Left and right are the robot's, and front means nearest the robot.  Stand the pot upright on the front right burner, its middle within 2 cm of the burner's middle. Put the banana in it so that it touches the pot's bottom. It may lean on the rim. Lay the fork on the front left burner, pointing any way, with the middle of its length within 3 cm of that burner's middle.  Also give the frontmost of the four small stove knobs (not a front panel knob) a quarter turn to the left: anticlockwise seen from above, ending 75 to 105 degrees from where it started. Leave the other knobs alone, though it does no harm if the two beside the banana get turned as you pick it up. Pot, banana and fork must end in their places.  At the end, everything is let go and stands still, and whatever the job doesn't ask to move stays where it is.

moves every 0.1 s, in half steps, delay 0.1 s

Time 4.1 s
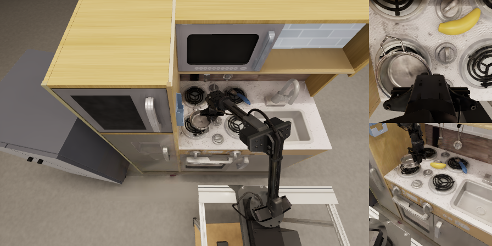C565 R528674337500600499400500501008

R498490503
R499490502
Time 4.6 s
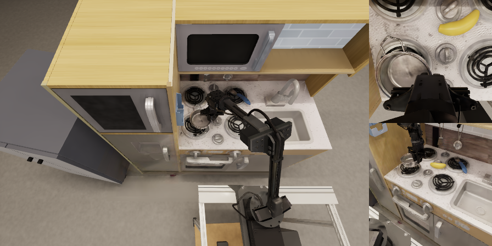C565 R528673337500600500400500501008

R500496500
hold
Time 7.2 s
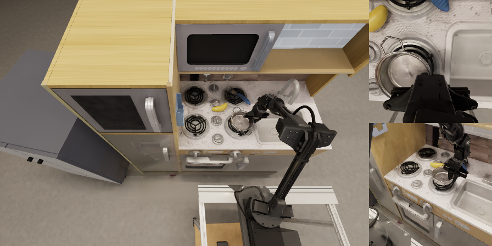C565 R574677336493600501400493499008

R502522494
R500524496
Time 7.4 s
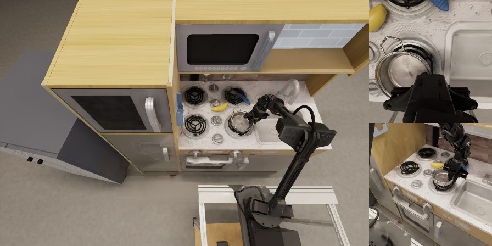C565 R574678336493600501400493499008

R500524496
R500520493499502502519
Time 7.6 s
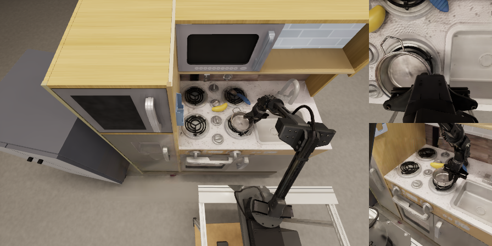C565 R574679336493600501400493499008

R499514494499502502519
R501510498499502502514
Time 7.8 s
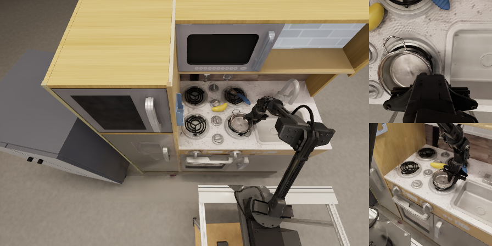C565 R574680336493600501400493499018

R501510498
R502510497
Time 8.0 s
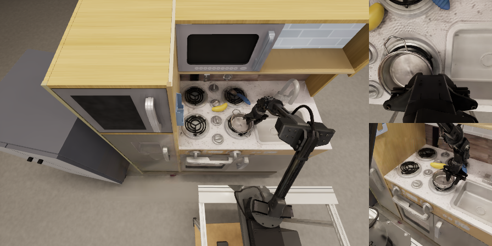C565 R574680336493600501400493499026

R502510497
R502508497
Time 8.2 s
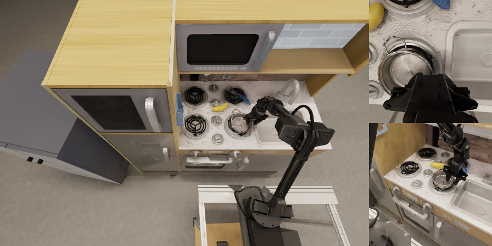C565 R574680336492600501400492500026

R501506498
hold
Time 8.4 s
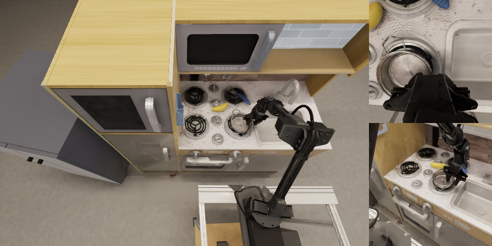C565 R574681336492600501400492500026

hold
hold
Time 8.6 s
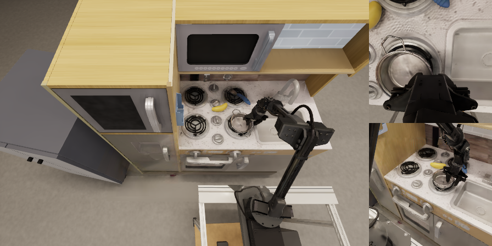C565 R574681336492600501400492500026

hold
R501478503
R503454507
R502458508508488503514
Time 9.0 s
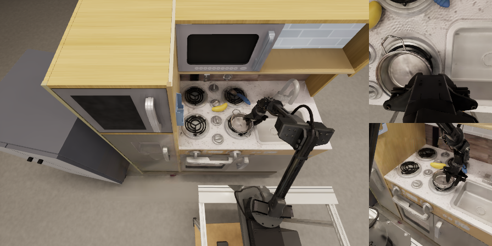C565 R574681335492600499400492500026

R501470513517478506514
R506482523521474509507
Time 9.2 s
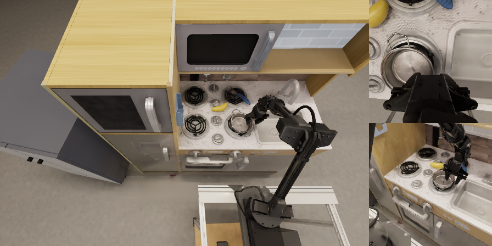C565 R574678336490599501401490493035

R511486535522474510500
R516488546522474507500
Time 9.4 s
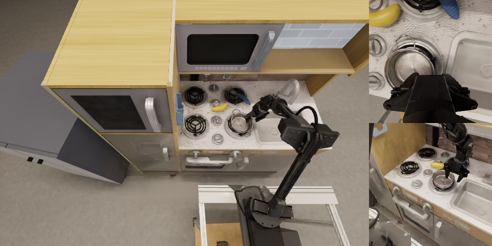C565 R574676338485599506403486481039

R518492554522474507500
R516500560520474506500
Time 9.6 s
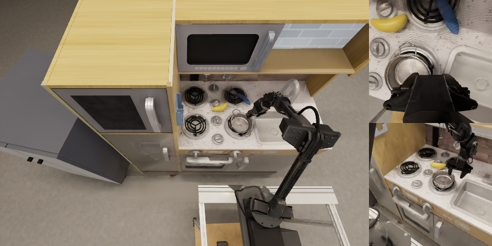C565 R575674343481597514406486470039

R517506566520476506500
R514508566520474506500
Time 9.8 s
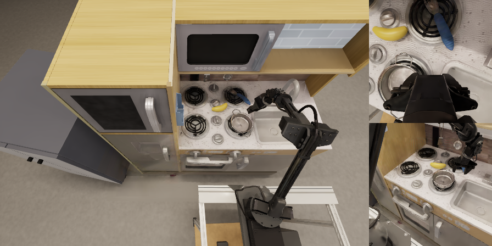C565 R576674351478595521409488459039

R514510556517476504500
R508510531509486504500
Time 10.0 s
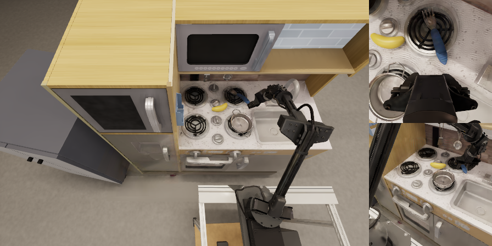C565 R577674357475593526414490450039

R507510526512484503500
R505506529516478501500
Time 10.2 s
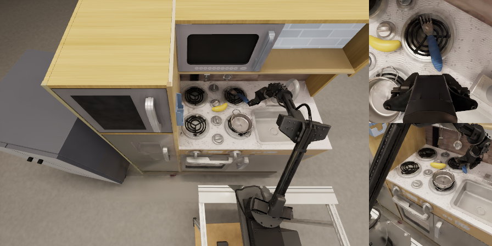C565 R578675361472592529417492444039

R506504523512486500500
R503508514512486503500
